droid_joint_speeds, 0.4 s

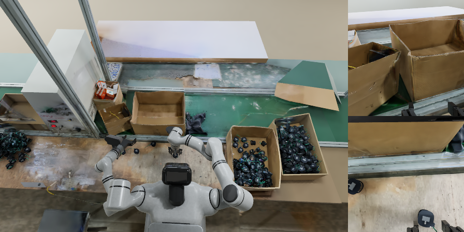R joints 83 116 -127 -48 -119 -81 243, 347 16 58, 7 0 -100, -4 -100 0, 46. L joints 2 -121 58 95 126 65 -131, 421 328 111, 77 -21 -60, -28 -96 -2, 66. Camera -152 6 1323, 53 2 -85, 3 -100 0

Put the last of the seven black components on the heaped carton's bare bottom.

[-0.02, 0.20, -0.05, 0.41, -0.05, 0.28, -0.20, 0.27, 0.00, 0.00, 0.00, 0.00, 0.00, 0.00, 0.00, 0.00]
